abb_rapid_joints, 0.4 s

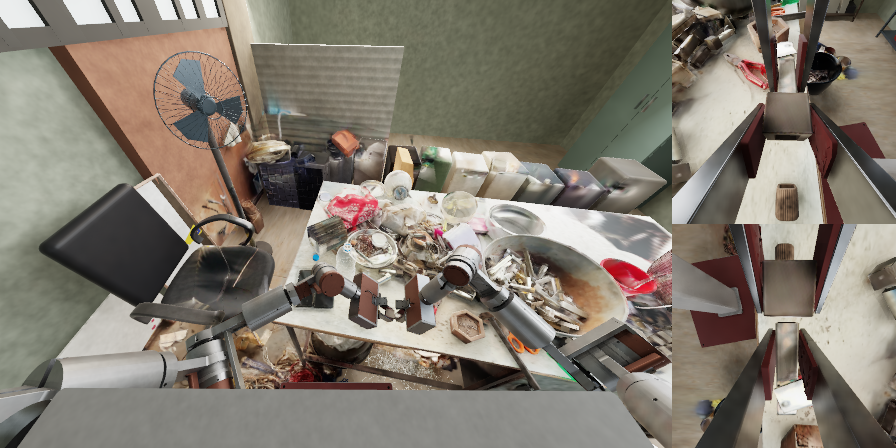R joints 133 -63 -134 -97 58 97 -33, 370 -218 114, 4 26 -97, 99 -17 0, 16. L joints -110 -107 149 -70 -44 57 48, 378 -178 115, -13 -75 -65, -99 17 1, 29. Torso joints 224. Base. Camera 62 0 863, 71 0 -70, 1 -100 0
T_ROB_R: MoveAbsJ [132.5,-62.6,-134.2,-96.8,57.9,96.5,-33.4], vmax, fine, tool0;
T_ROB_R: g_MoveTo 16.0;
T_ROB_L: MoveAbsJ [-109.9,-106.9,149.2,-69.5,-43.5,57.3,48.1], vmax, fine, tool0;
T_ROB_L: g_MoveTo 29.4;
Set_torso [224.0];
Set_base [0.0,0.0,0.0];

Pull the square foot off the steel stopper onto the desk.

T_ROB_R: MoveAbsJ [132.5,-62.6,-134.3,-96.9,58.0,96.5,-33.1], vmax, fine, tool0;
T_ROB_R: g_MoveTo 0.0;
T_ROB_L: MoveAbsJ [-109.8,-105.8,149.1,-70.8,-44.1,57.7,48.2], vmax, fine, tool0;
T_ROB_L: g_MoveTo 0.0;
Set_base [0.0,-0.1,0.0];
